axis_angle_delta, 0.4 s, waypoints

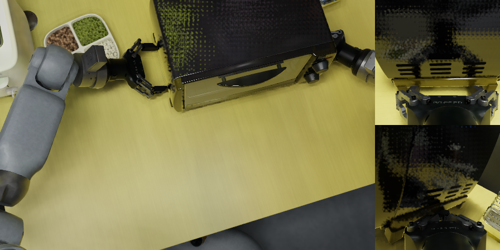R 657 -213 6, 53 79 -31, 84 -45 31, 0. L 540 104 7, 26 -80 -54, -95 -30 -1, 100. Camera 148 35 1146, 21 1 -98, 6 -100 0

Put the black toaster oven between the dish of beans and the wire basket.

right position: 0.1 -0.3 0.0; rotation: -0.48 -0.86 0.15 0.3
left position: 0.1 -0.1 -0.1; rotation: -0.23 0.87 0.42 0.7; gripper: 10.0
